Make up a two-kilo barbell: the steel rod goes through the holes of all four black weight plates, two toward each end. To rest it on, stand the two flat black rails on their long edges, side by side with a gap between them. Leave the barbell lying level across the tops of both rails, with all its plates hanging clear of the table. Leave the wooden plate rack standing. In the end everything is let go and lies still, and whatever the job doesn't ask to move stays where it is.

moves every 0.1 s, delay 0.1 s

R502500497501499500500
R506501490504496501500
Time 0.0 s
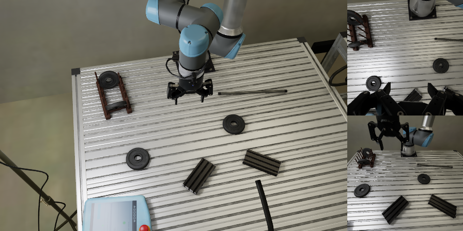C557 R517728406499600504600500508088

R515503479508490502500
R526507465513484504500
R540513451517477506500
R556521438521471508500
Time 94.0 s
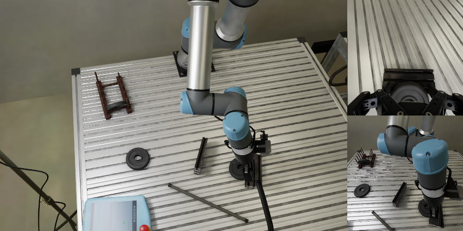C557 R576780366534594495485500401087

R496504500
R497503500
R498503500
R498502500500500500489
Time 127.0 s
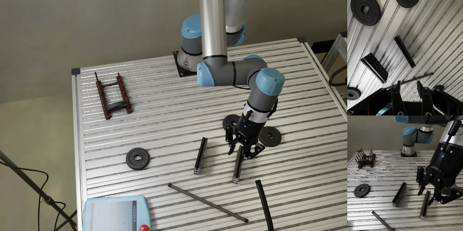C557 R555746361479593469567490427044

R497494498
R498496498
R499497499
hold
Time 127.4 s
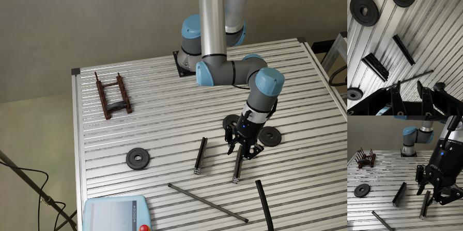C557 R554744361480593469565489424044

hold
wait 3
R499502499500501500500
R497506494501506498500
R493513488502513495500
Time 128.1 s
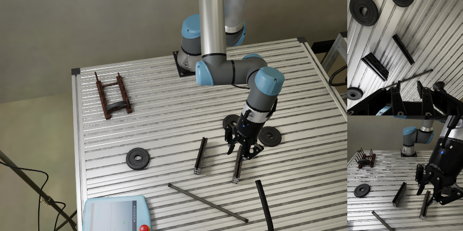C557 R553744360480593469564489424044

R488521480503521491500
R483529473504529488500
R478535467505537485500
R474542463507543483500
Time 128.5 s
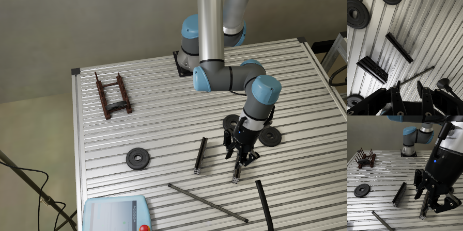C557 R551748356481595474551486415044

R470546460508548482500
R467550460509551482500
R465552462509553483500
R465552465509552485500
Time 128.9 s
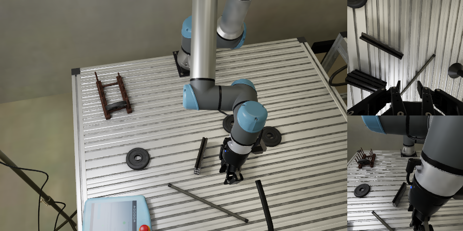C557 R544758347488598485514487402044

R466550469509549486500
R469545474509544489500
R474538479508537491500
R480529485506527493500
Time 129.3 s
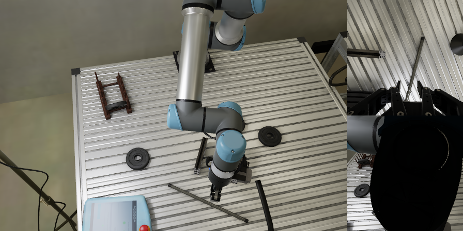C557 R536769339496600495472494404044

R487520491504518496500
R493512495503510497500
R496507498502505499500
R498505499501503499500
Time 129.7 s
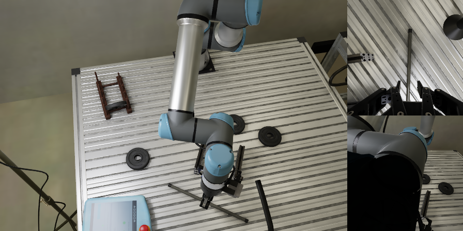C557 R532774336500600499455499411044

R499503500
R500503500
R500502500
hold
